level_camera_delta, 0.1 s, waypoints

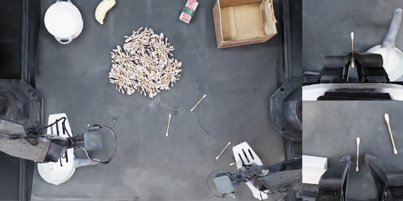R 282 845 -154, 0 100 1, -42 -1 91, 21. L -255 780 -77, -2 100 1, 12 1 -99, 1. Camera 858, -1 100 5, 100 1 0

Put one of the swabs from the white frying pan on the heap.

R500501499500500500501 L594496609500462498499
